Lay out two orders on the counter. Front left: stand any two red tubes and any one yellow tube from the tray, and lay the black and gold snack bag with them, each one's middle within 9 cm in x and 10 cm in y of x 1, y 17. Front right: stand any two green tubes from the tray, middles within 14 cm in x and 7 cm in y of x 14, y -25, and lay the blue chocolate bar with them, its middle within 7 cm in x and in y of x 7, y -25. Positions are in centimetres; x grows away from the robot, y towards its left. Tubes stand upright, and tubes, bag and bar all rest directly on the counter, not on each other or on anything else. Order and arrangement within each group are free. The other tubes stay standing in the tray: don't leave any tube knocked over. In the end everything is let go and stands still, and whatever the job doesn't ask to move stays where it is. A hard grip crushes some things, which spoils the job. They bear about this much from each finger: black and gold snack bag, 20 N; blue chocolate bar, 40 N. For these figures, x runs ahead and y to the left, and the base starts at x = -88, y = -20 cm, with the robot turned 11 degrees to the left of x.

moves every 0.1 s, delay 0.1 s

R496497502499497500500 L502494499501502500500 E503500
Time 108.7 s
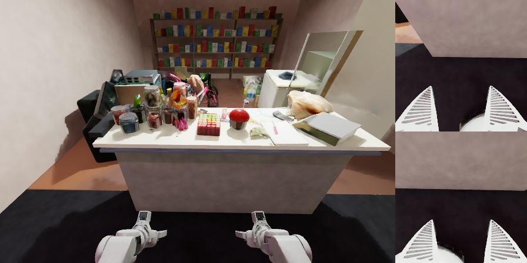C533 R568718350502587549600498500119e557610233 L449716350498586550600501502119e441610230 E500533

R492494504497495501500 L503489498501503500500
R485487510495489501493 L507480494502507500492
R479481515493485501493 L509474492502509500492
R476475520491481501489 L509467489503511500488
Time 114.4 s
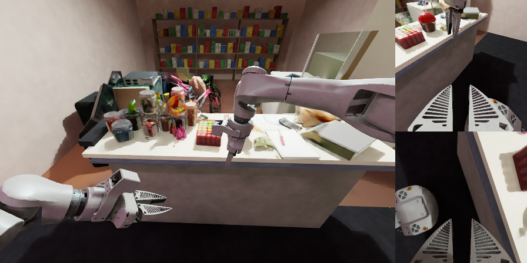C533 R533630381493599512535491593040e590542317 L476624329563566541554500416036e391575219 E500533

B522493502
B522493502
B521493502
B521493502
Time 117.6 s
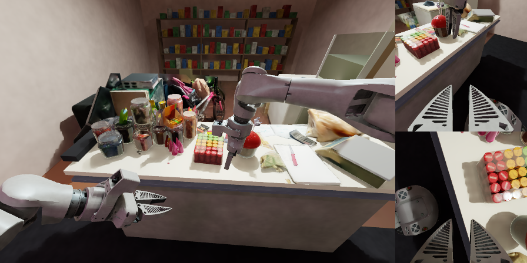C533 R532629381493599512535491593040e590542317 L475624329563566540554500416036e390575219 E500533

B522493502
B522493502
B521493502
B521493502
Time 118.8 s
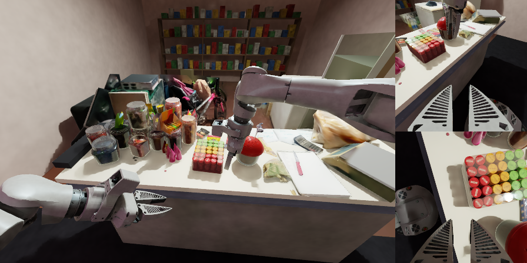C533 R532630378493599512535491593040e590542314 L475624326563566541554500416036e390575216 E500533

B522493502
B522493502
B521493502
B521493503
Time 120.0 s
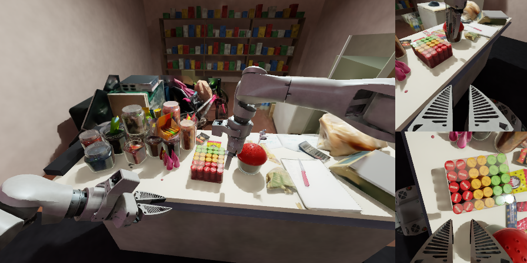C533 R534633381493599512536491593040e591546317 L477627330563566540553500415036e390578221 E500533

B521493503
B521493503
B522493502
B522493502
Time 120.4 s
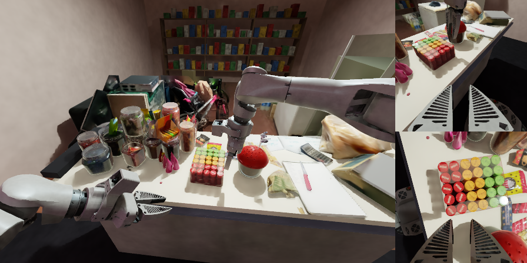C533 R533631384493599512535491593040e591543320 L477625333563566541554500416036e391576222 E500533

B522493502
B522493502
B522493502
B522493502
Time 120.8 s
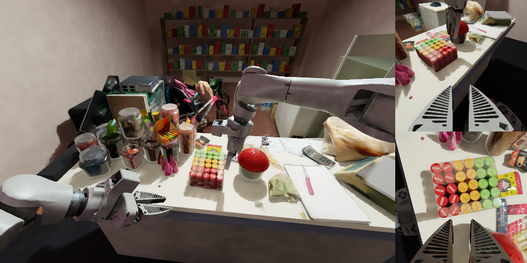C533 R532627381493599512535491593040e589539317 L475621329563566541554500416036e390572219 E500533

B521493502
B521493502
B521493502
B521493503
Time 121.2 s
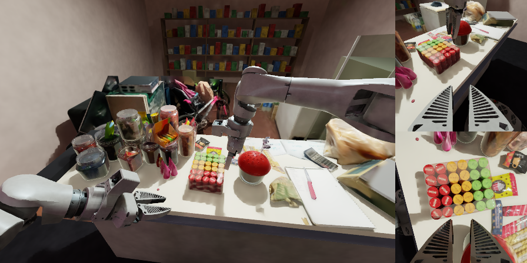C533 R530628383493599512534491594040e588540320 L474622331563566541554500416036e389573221 E500533

B522493503
B522493502
B522493502
B522493502
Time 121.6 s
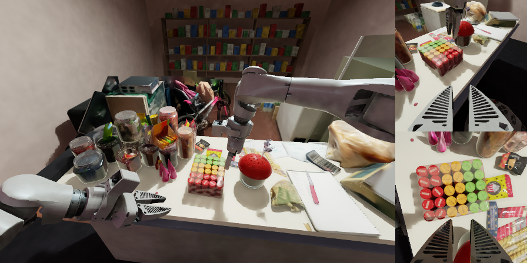C533 R533627384493599512536491593040e590539319 L476621333563566540553500415036e389572224 E500533

B522493502
B522493502
B521493502
B521493502
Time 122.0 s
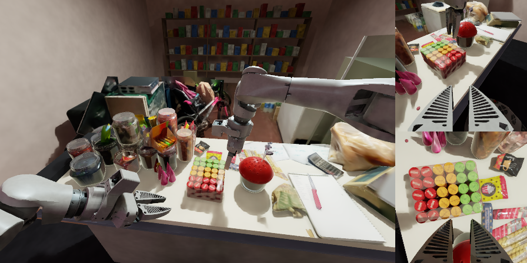C533 R532628380493599512535491593040e590540316 L475622329563566540553500415036e389573219 E500533

B521493503
B521493503
B522493502
B522493502
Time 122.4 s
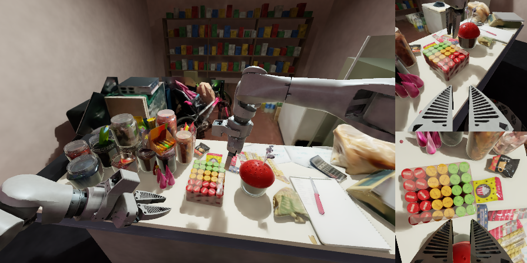C533 R532632380493599512534491594040e590544317 L476626328563566541555500416036e391577217 E500533

B522493502
B522493502
B522493502
B521493502
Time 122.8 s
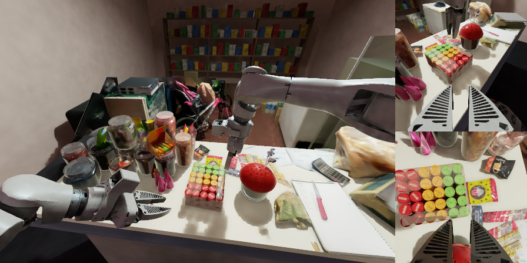C533 R532630381493599512534491593040e590542317 L476624329563566541554500416036e391575218 E500533

B521493502
B521493502
B521493502
B522493503
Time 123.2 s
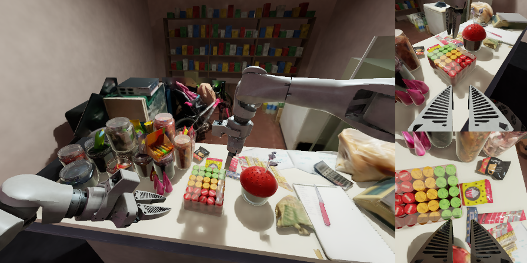C533 R534629380493599512535491593040e591541316 L477623328563566541554500416035e392574218 E500533

B522493503
B522493502
B522493502
B522493502
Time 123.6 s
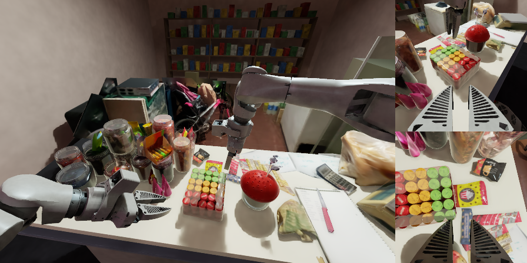C533 R533630381493599512535491593040e591542317 L477624329563566541554500416035e391575219 E500533

B522493502
B517494502
B512496501
B507497501
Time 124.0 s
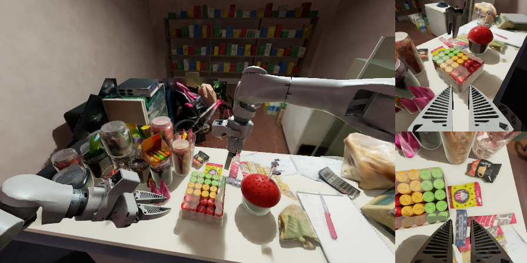C533 R532629381493599512535491593040e589541316 L475623329563566540554500416035e389574219 E500533

hold
hold
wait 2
R504502501499500499500 L504503502
R509505501498501498500 L508505504
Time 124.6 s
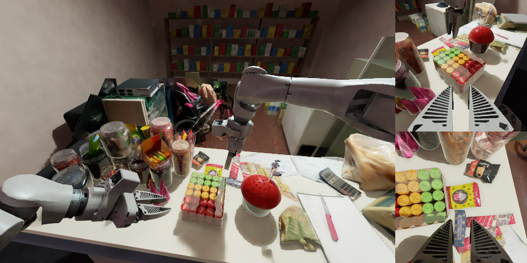C533 R533632380493599512535491593040e590544316 L476626328563566540554500416035e390577219 E500533

R515510503496502497507 L512509507
R522516504494503496507 L513511510
R521520500494503495509 L513512512
R517523496495502496506e492497503 L513512513
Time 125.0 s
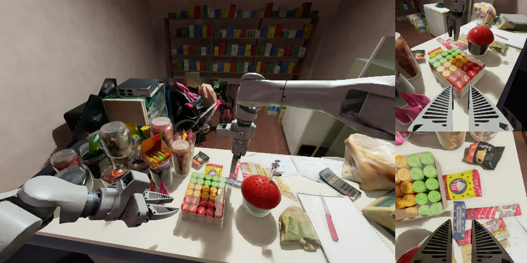C533 R541638379499600504538497592046e588543317 L483629330564566540553499415035e391580223 E500533

R510519494496501497506e495497502 L510510511
R506510499 L506507509
R500504500 L502504506
R499503498 L498503503
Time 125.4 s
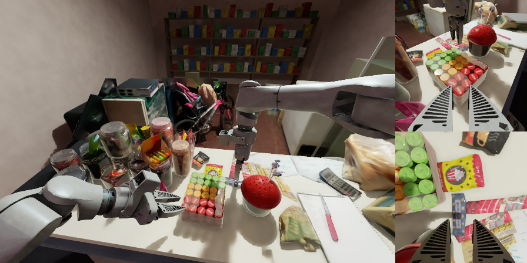C533 R546644378503600500540499592051e586543317 L488632334564566540553500415035e392583228 E500533

R498502498 L497503501
R498502498 L497502501
R498502498 L498502501
R498502498 L498502500
L498502500
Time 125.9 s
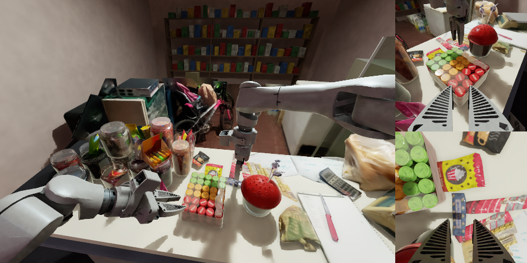C533 R546645377503600500540499592051e587543317 L487633334564566540553500416035e392583229 E500533

hold
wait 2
R501506498499501499500 L500505500
R502512497498501498500 L501509501
R506522494498501497500 L503511501
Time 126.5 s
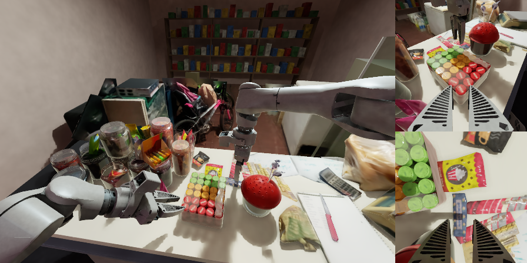C533 R546646377503600499540499592051e586544317 L487634334563567540554500416035e392583229 E500533

R509528491499501497500 L503511501
R509526494 L503513502
R505520496e498504499 L504514502
R503513500e498498501 L503512502
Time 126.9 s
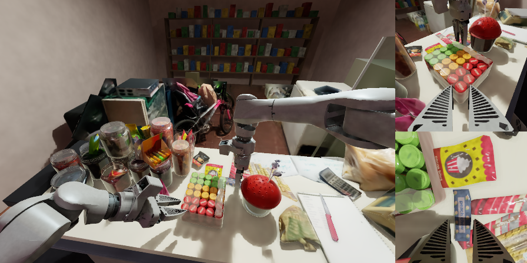C533 R548656374506600497541500591051e585549317 L487640335563567540554500416035e392583228 E500533

R501505504 L503510502
R501502504 L503508502
R501504502 L503506501
R501503501 L503502501
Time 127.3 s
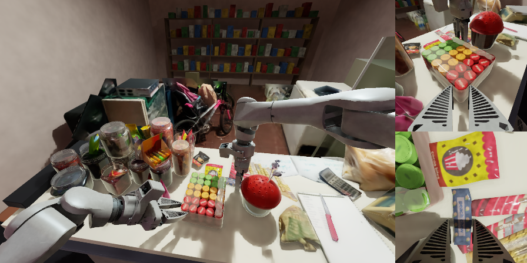C533 R548659374506600498541500591052e584549317 L488645335563567540554500416035e393584229 E500533

R501503500 L503499501
R501502500 L502498501
R501502500 L502498501
R501502500 L502498501
R501502500 L501498501
R501502500 L501498501
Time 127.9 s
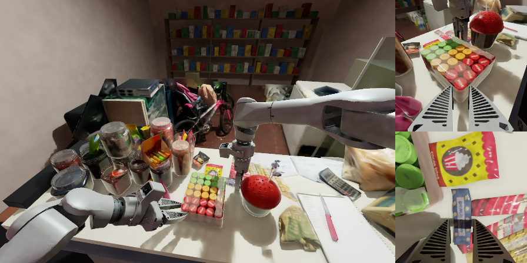C533 R548659375506600498542499591052e584549317 L488645336563567540554500416035e393584229 E500533

R501502500
R501502500
R501502500
R501502500
R501502500
R501502500
R501501500500500500495 L500500500500501500495
R501500500500500500495 L500500500500501500495
R501501500500500499492 L500500500500500500492
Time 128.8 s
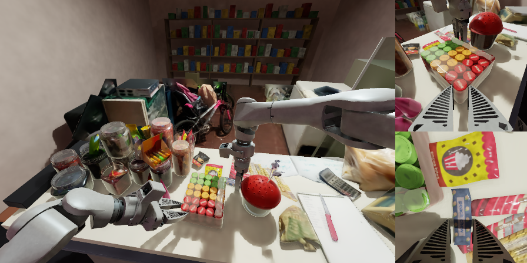C533 R548659375506600498542500591050e584549317 L489645336563566540554500416032e393584229 E500533

R502501501500500499492 L500500500500500500492
R502501501500500499494 L500500500500500500492
R503501501 L500501500500500500492
R502501501 L500501500500500500492
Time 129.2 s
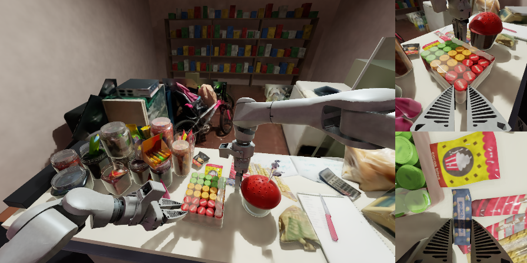C533 R548659374506600498542500591041e584549317 L489645336563566540553500415025e393584229 E500533

R502501501 L500500500500500500492
R503501501 L500500500500500500495
R503501501 L500501500500500500506
R502501501500499500495
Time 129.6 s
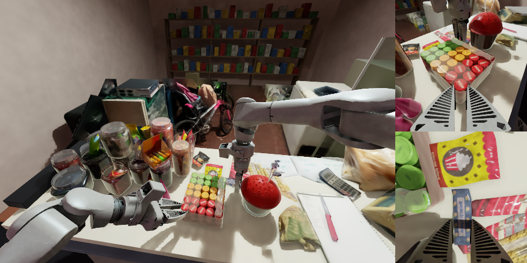C533 R548659375506600498542500591041e584549317 L489645336563566540553500415024e393584229 E500533

R502501501500499500495
R502500501
R503500500
R502500500
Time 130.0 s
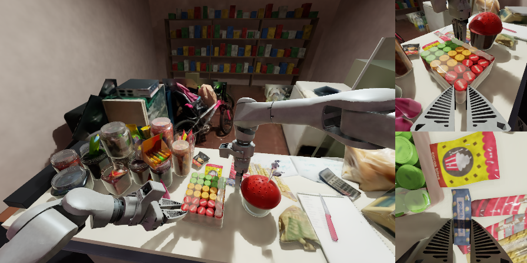C533 R547656375505600498542500591038e583546317 L488642336563566540553500415024e392581229 E500533

R502500500
R502500500500500499495
R502500500500500499506
R502500500
R502500500
R502500500
R502500500
R502500500
R502500500
R502500500
R502500500
R502500500
R502500500
R502500500
R502500501
R502500500
R502500500
R502500500
R502500500
R501492502 L500494500
R499484504 L500489500
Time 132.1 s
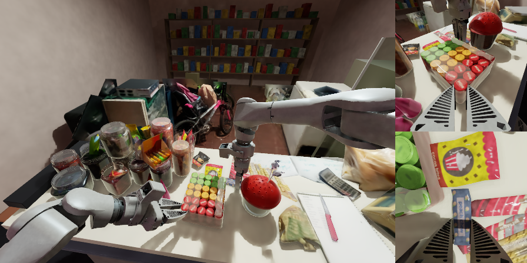C533 R547656375506600498541500591038e583545317 L488641336563566540553501415025e392581229 E500533

R491473514 L500486499
R485465523 L500485498
R478452523 L499485497
R473442515 L498485496499501500500
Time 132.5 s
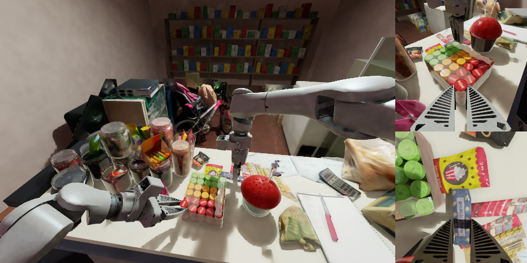C533 R543649379506600496541501591038e579542319 L488639336563566541554501416025e392583229 E500533

R473440501 L490489492499503500500
R475443491e490458503 L482492488499504500500
R475459473500497500500e501466500 L478497485499503500500
R481471467502495499500 L477498485
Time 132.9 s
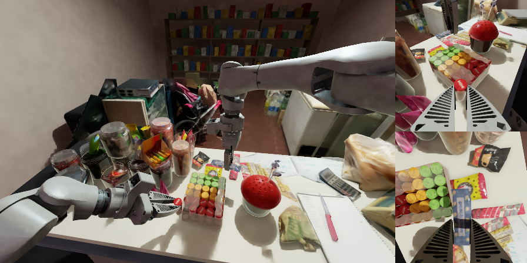C533 R532629376505600496540501591038e574529321 L481634334563566540552502414025e390580226 E500533

R485484458501496500500 L474499487498500499500
R490487462502497499500 L471499490498498499500
R492489464502496499500 L470501497499495499500
R491491463502496499500 L470502503499494499500
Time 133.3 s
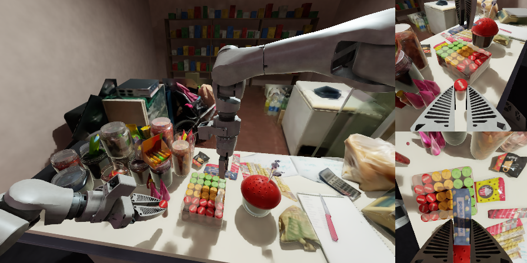C533 R524623358505600497535501594038e577518320 L469633332562567541553502415025e389575218 E500533

R492495457501496499500e506479495 L469503509499494499500
R493497454501495499500e505475493 L468503513499495499500
R500505452502494500500 L467504518499500499500
R507513450502494500500 L467503523500504499500
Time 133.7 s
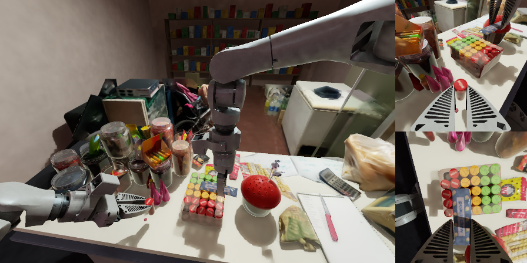C533 R521623338505600497529501596038e580511318 L455635336559567544559501420025e389574215 E500533

R519525450501495500500 L469503525501505499500
R526532453501496501500e527496489 L474504522500505499500e484481529
R532537455500497501500e530506489 L478505520500504500500e484478528
R531537461501496501500 L478507519500504501500
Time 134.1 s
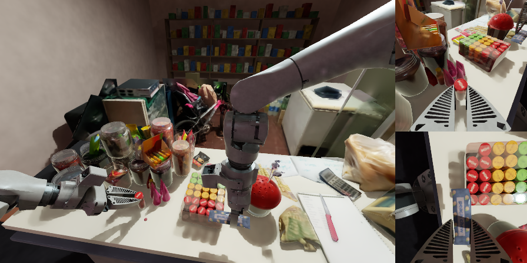C533 R530635318505600498523500597038e590510314 L444638344563566541554500416025e385571225 E500533

R526540475501497501500 L488509514
R520542483 L495508511
R513537494 L500508506e496491509
R509531497 L499507505e495488508
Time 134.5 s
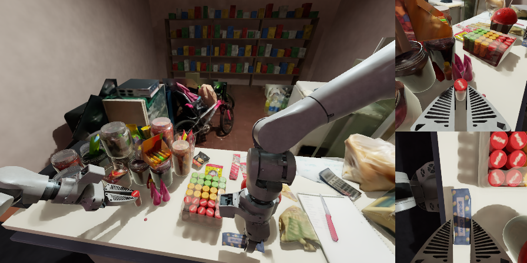C533 R540650309504600500520499598038e599518312 L439642349564567539552500415025e383568232 E500533

R505520501 L499506501
R502512500 L501504500
R501506501e501509500 L502501500
R501503502e501507500 L502500500
